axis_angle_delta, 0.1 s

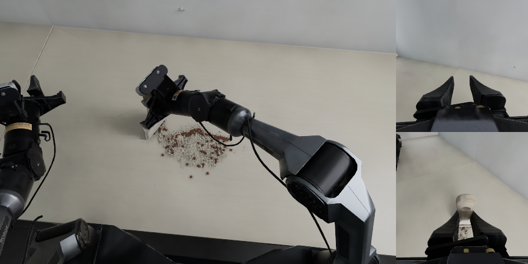R 357 176 169, 38 70 -60, 88 -47 2, 23. L 304 429 279, 91 38 -16, 39 -92 1, 35. Camera -24 17 790, 43 3 -90, 9 -100 1

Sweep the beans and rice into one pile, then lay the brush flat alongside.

right position: -1.8 -4.1 -0.7; rotation: -0.84 0.53 -0.12 3.9; gripper: 0.0
left position: 0.0 0.0 0.0; gripper: 3.6
